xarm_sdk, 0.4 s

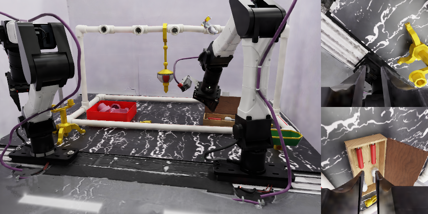R 363 -210 77, 47 16 -87, 88 -11 46, 20. L 84 410 136, 27 30 -91, 68 -73 -3, 29. Camera -589 -155 383, 94 15 -31, 16 -99 0
right.set_servo_cartesian([363.2, -210.0, 76.6, 152.3, -11.3, 88.6])
right.set_gripper_position(189)
left.set_servo_cartesian([84.0, 410.5, 136.2, -177.8, -23.8, 42.1])
left.set_gripper_position(268)

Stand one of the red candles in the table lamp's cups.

right.set_servo_cartesian([357.8, -219.5, 50.3, 158.0, -10.6, 88.8])
right.set_gripper_position(187)
left.set_servo_cartesian([83.9, 410.4, 135.9, -177.8, -23.8, 42.1])
left.set_gripper_position(273)
